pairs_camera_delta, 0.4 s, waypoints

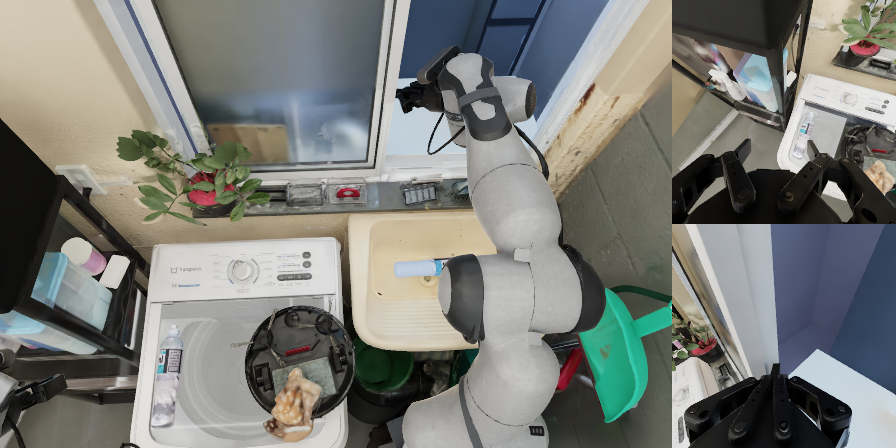R 153 -333 1069, -65 -27 71, 66 -66 36, 0. L -548 299 766, -16 6 99, 93 -31 17, 88. Camera 1406, 0 -48 -88

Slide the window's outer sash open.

R: position x=+2 y=-1 z=+0 rotation rx=+0.5 ry=-5.8 rz=-4.9 grip=-1
